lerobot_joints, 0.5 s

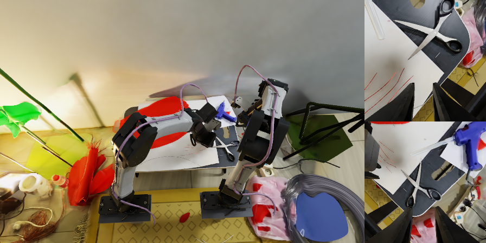R joints -28 99 82 -77 -22 -72, 291 -297 172, 12 35 -93, 69 -71 -18, 26. L joints -52 113 80 -38 15 -13, 237 -162 90, -1 -42 -91, -66 -68 32, 21. Camera -180 -35 902, 56 -1 -83, -4 -100 -2
{"right_j1.pos": -28.4, "right_j2.pos": 98.9, "right_j3.pos": 82.1, "right_j4.pos": -76.9, "right_j5.pos": -21.7, "right_j6.pos": -71.6, "right_grip.pos": 30, "left_j1.pos": -51.8, "left_j2.pos": 113.3, "left_j3.pos": 79.9, "left_j4.pos": -37.6, "left_j5.pos": 15.5, "left_j6.pos": -13.1, "left_grip.pos": 24}

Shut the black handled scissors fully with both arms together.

{"right_j1.pos": -29.0, "right_j2.pos": 112.5, "right_j3.pos": 85.9, "right_j4.pos": -79.6, "right_j5.pos": -20.3, "right_j6.pos": -90.7, "right_grip.pos": 24, "left_j1.pos": -56.7, "left_j2.pos": 123.1, "left_j3.pos": 95.2, "left_j4.pos": -48.1, "left_j5.pos": 13.4, "left_j6.pos": -44.3, "left_grip.pos": 24}
